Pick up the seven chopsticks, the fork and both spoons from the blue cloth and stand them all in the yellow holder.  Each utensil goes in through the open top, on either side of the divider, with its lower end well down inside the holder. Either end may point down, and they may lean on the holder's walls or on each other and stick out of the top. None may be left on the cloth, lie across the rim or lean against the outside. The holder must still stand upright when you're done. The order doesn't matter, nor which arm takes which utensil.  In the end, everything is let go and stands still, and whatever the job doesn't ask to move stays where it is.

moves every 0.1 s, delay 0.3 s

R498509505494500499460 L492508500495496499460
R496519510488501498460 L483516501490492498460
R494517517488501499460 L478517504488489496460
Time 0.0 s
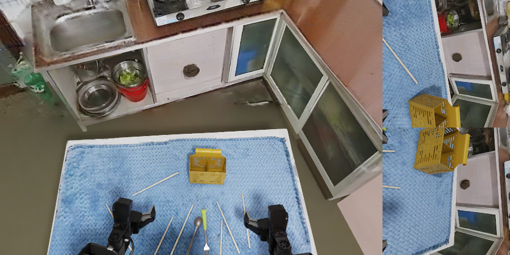C561 R559771320490559580599499512107e573764207 L450769325518556581598500479107e428766213

R496518516487501499460 L476518505487488496460
R504521516484503497460e543491557 L469521504485486497460e464497531
R504523517482503497464e534491561 L465523503482485497463e468496533
R504524519480503497479e527490562 L461526502480483496479e471495532
R503525519480503497491e524487559 L459528502479482495491e467492527
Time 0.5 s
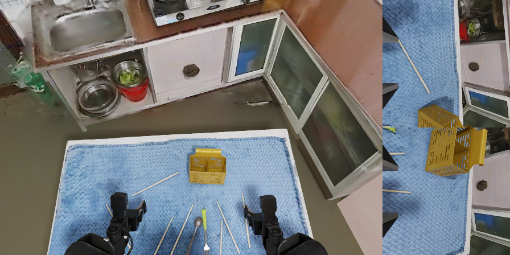C561 R555781324492572569599500512039e578765222 L444778326509569571600494493039e428768222

R501525519481502497500e522484552 L460529502480483495500e463488520
R498523517485501498500 L468528502482486496500
R496521514487500498500 L475525501484488497500
R496521513487500498500e512482535 L478523502485489496500e471485512
R496520513487501498500e513479536 L478523502486489496500e468482512
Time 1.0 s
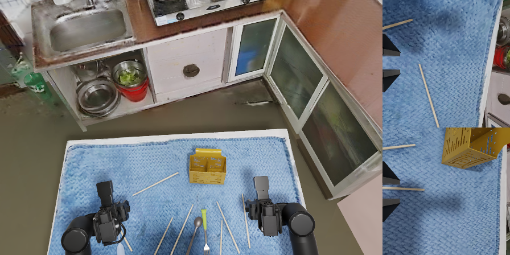C561 R556793331496590544600501508019e589760244 L428790327498588548597490522019e414764233

R498520512487501497500 L476523501486489498500
R498511508492500498500 L487514500491493499500
R498509507494500499500 L488511501493494499500e480485508
R497512507492500499500e505484522 L487513501491493498500e479483510
R496513507492501499500e506481524 L484514500491493499500
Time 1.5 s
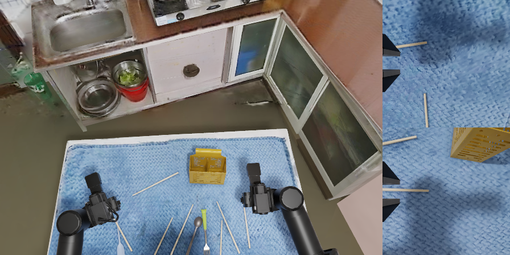C561 R554802336498597524600500507019e593753260 L418801328496597525591493542018e403757240

R502506506496500498500 L492508501495497499500
R500505503496500499500 L494507501496497499500e487488506
R499506503496500499500 L494507501496496499500e483484507
R498506504496500499500e504486514 L492507500495497500500
R498505503497500500500e507484513 L495506500496498500500
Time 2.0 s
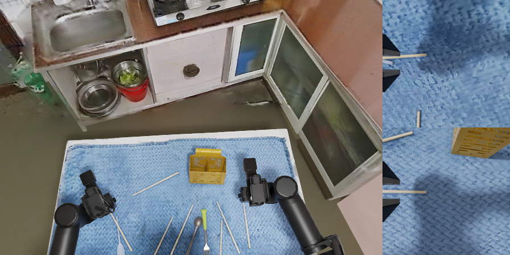C561 R554807338499599513600500506019e593747268 L414806328497599514586496551018e397753244

R504503504498500498500 L495505501497498500500
R500504502498500499500 L496505501497498500500e487485506
R498504502498500500500 L497504501497497499500e484482506
R498504502497500500500e501489511 L493504500497498501500
R499502502e504487510 L497504500
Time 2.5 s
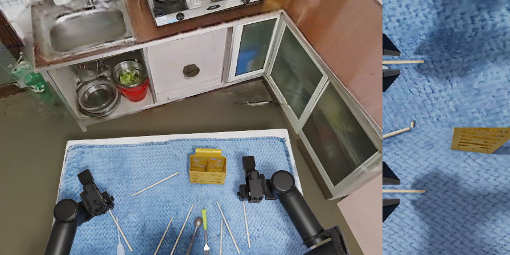C561 R553810339500600508600500505019e594743273 L411810328498600507583498555018e393748247

R503499503 Le493492502
Le493492501
hold
hold
hold
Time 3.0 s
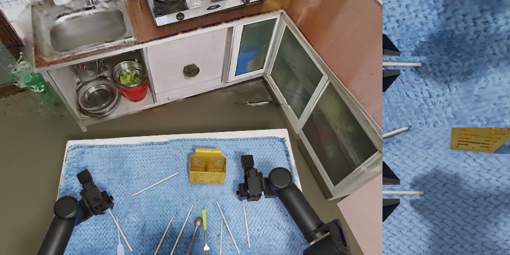C561 R553811340500600505600500506019e594740276 L409811328497600504582501557018e390744250

hold
L500514504498500498500
L498528508497500497500
L498529506497500497500
L499522504498500498500e503497514
L499514502e499495509
L497510500
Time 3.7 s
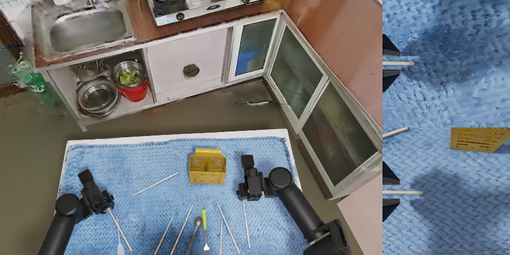C561 R553811340500600505600500505019e594740276 L409819330500600501582499557018e391744253

L498506500
L500503499
L501501500499500500481
L500501499499500500481
L500502499500500500490
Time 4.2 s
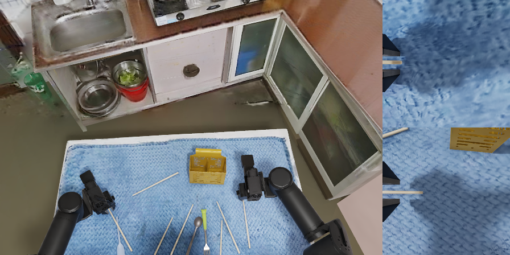C561 R553811340500600505600500505019e594740276 L409823331500600500582499557018e392744256

L500502499
L500501498
L499501498
L503491500
L506480502
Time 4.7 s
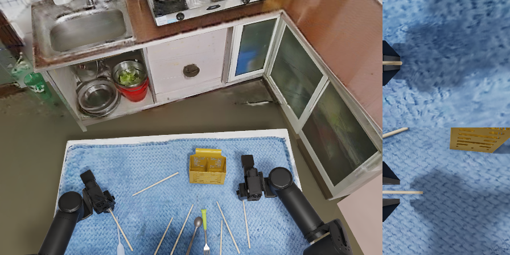C561 R553811340500600505600500505019e594740276 L409823331500600500582499557005e392743256

L515468510506504500496e488488496
L522462515511507500496e485485493
L532460517514509500496
L539461519516510499496
L541461520516510500496
